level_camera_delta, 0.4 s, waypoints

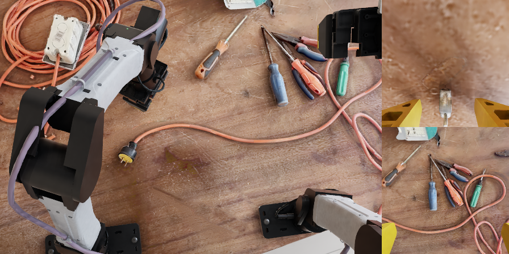R 261 501 264, -5 88 46, 99 1 10, 94. L -100 797 267, 0 100 -2, 46 2 89, 45. Camera 814, 0 97 22, 100 0 0

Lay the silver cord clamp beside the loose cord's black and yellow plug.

R500500500 L500500500500500500488
